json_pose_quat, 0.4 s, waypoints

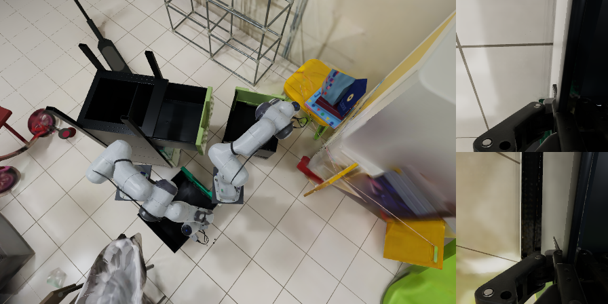R 528 -694 303, 21 10 -97, 20 97 14, 6. L -243 -127 150, 23 -20 -95, 65 76 -1, 7. Camera -313 -311 1944, 32 1 -95, 3 -100 0
{"right": {"position": [0.528, -0.694, 0.303], "rotation": [0.097, 0.109, 0.987, 0.061], "gripper": 0.006}, "left": {"position": [-0.243, -0.127, 0.150], "rotation": [0.144, 0.340, 0.928, -0.056], "gripper": 0.007}}

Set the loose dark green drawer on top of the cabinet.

{"right": {"position": [0.588, -0.696, 0.235], "rotation": [0.110, 0.135, 0.984, 0.044], "gripper": 0.000}, "left": {"position": [-0.242, -0.125, 0.140], "rotation": [0.147, 0.340, 0.928, -0.045], "gripper": 0.000}}
